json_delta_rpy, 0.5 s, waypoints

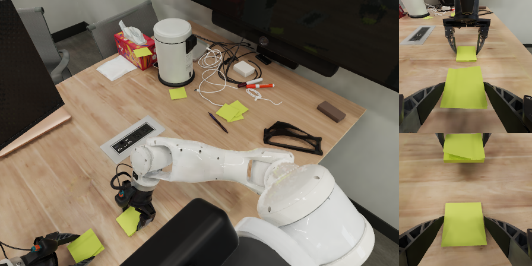R 380 -51 21, 0 48 -88, 100 0 0, 78. L 383 108 59, 0 -74 -67, -100 0 0, 74. Camera 9 12 815, 46 -44 -77, -69 -73 0

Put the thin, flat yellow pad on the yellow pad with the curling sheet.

{"right": {"position": {"x": -0.3, "y": -17.7, "z": 18.5}, "rotation": {"roll": 0.3, "pitch": 0.0, "yaw": -0.7}, "grip": 1.00}, "left": {"position": {"x": -0.6, "y": -13.3, "z": -0.3}, "rotation": {"roll": 0.0, "pitch": -0.1, "yaw": 0.1}, "grip": 0.85}}
